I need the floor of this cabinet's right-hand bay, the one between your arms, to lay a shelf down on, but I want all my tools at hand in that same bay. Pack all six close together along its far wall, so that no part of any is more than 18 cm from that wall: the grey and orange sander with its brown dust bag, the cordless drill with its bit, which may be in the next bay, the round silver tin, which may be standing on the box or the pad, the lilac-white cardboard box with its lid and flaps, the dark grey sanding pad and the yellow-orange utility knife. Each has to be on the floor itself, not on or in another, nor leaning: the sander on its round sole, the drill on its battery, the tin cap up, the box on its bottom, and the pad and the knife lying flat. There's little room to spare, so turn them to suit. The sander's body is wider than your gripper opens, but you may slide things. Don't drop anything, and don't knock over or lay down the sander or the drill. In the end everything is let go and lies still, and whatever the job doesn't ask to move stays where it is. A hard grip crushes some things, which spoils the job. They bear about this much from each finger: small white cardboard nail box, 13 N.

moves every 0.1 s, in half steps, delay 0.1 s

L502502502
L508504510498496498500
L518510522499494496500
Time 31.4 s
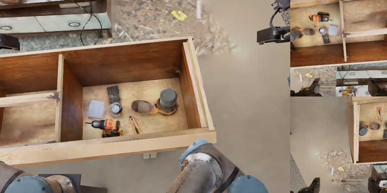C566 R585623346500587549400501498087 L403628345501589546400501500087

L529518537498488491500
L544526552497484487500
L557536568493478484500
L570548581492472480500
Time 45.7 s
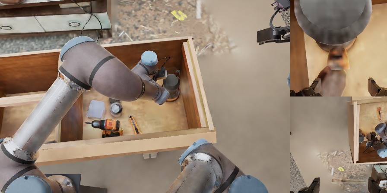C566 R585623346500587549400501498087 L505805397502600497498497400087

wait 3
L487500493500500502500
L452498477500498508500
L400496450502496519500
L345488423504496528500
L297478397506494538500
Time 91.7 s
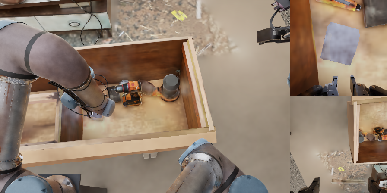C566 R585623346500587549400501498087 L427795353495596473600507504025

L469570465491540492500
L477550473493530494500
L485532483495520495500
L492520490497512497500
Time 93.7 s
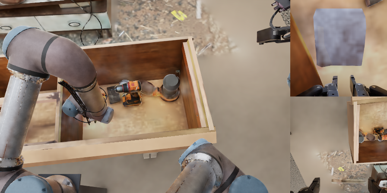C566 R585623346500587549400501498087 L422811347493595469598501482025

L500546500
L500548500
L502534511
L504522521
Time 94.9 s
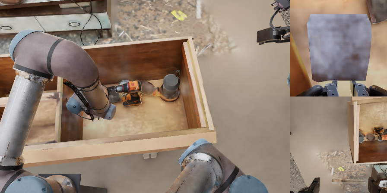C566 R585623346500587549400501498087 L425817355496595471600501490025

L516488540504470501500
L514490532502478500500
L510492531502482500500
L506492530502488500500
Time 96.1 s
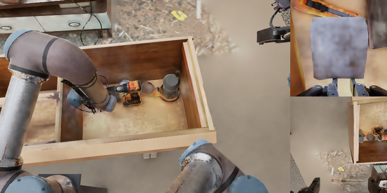C566 R585623346500587549400501498087 L427815365500596473600502507025

L500492518
L501494516
L499494514
L499494512
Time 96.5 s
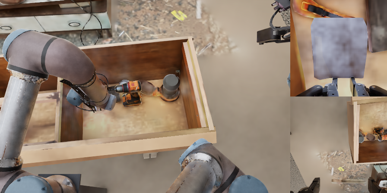C566 R585623346500587549400501498087 L427815367501597474600501507025

L500492510
L500492508
L501490506
L501490506
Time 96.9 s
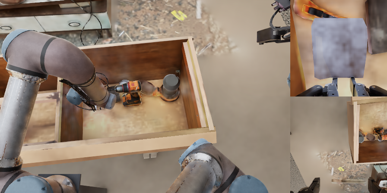C566 R585623346500587549400501498087 L427815368501597474600501507025

L502492502
L500494500
L501494496
L501496494
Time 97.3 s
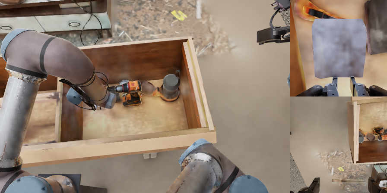C566 R585623346500587549400501498087 L427814369501597474600501507025

L502496492
L502496492
L502496492
L501496494
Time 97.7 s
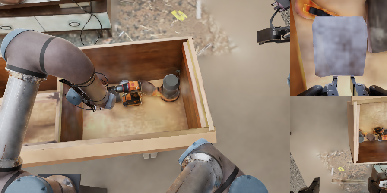C566 R585623346500587549400501498087 L427814368501597474600501507025

L503496497
L502496498
L502496500
hold
hold
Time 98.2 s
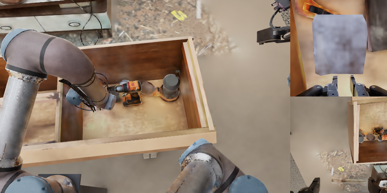C566 R585623346500587549400501498087 L427814367501597474600501507025

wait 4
L501482496
L501462494
L504434489502500500540
L508414483502500500540
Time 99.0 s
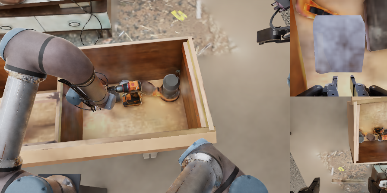C566 R585623346500587549400501498087 L427811367501597474600501507025

L519388469502500500540
L530370455500500500540
L539358443500500500539
L545350436500500500523
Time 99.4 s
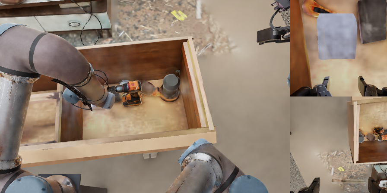C566 R585623346500587549400501498087 L429799364501597475600501507061

L548346431500500500514
L548344429500500500514
L543360436
L537376443
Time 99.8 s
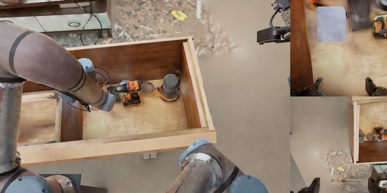C566 R585623346500587549400501498087 L435780356501597475600501507079

L525414458
L516444473
L510470484
L504486493
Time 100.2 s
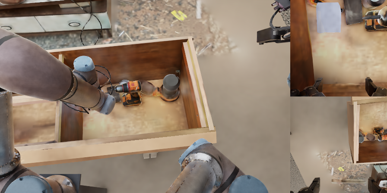C566 R585623346500587549400501498087 L439768351501597475600501507079

L503494497
hold
hold
hold
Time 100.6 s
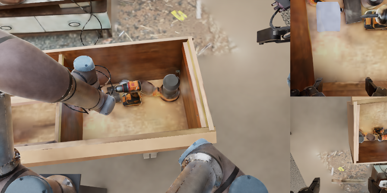C566 R585623346500587549400501498087 L439767350501597475600501507079

hold
hold
hold
hold
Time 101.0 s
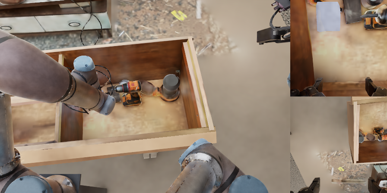C566 R585623346500587549400501498087 L439767350501597475600501507079

hold
hold
hold
hold
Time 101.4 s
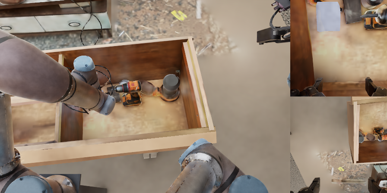C566 R585623346500587549400501498087 L439767350501597475600501507079

hold
hold
hold
hold
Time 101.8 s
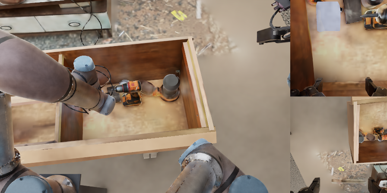C566 R585623346500587549400501498087 L439767350501597475600501507079

done
